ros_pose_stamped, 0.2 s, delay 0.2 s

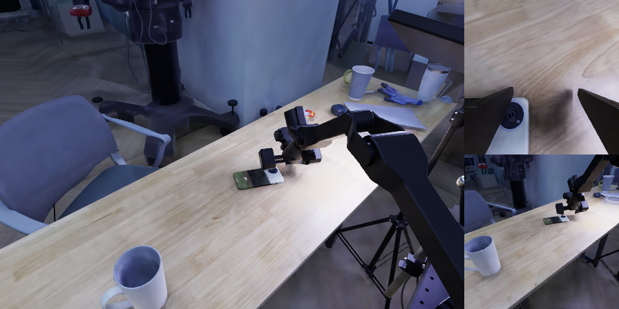R 520 -360 19, 48 -33 -81, -57 -82 -1, 86. Camera 165 248 595, 54 -56 -62, -72 -70 0
pose: {position: {x: 0.5204, y: -0.3598, z: 0.0191}, orientation: {x: 0.908, y: -0.286, z: 0.295, w: 0.089}}
gripper: {position: 0.0860}

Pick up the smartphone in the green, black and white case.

pose: {position: {x: 0.4998, y: -0.3525, z: 0.0155}, orientation: {x: 0.908, y: -0.292, z: 0.287, w: 0.086}}
